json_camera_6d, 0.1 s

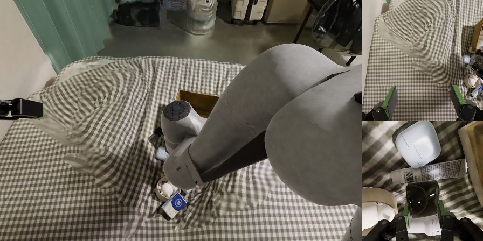R 6 170 873, 4 57 82, 65 -64 41, 47. L -332 -12 498, -2 6 100, 100 -4 2, 88. Camera 834, 0 -55 -83
{"right": {"position": [0.006, 0.170, 0.873], "rotation": [-0.759, -0.516, 0.398, 0.650, -0.641, 0.408], "gripper": 0.047}, "left": {"position": [-0.332, -0.012, 0.498], "rotation": [-0.042, -0.997, 0.063, 0.999, -0.040, 0.022], "gripper": 0.088}}

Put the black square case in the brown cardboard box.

{"right": {"position": [0.008, 0.135, 0.817], "rotation": [-0.760, -0.509, 0.404, 0.648, -0.644, 0.407], "gripper": 0.006}, "left": {"position": [-0.331, -0.012, 0.498], "rotation": [-0.041, -0.997, 0.063, 0.999, -0.040, 0.022], "gripper": 0.088}}
